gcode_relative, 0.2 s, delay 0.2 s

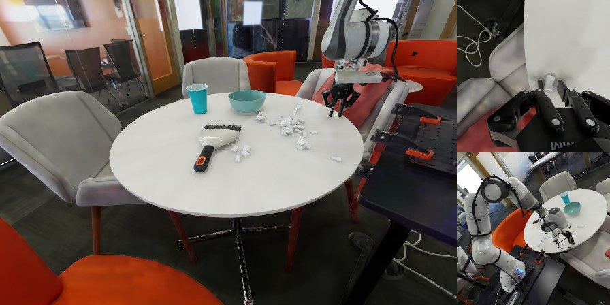R 407 -236 12, 1 0 -100, 81 58 1, 30. Camera 175 616 347, 60 -59 -54, -73 -68 -6

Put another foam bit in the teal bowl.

G91 G1 X-0.2 Y-0.1 Z0.8 A0.0 B0.0 C0.0 S0.2
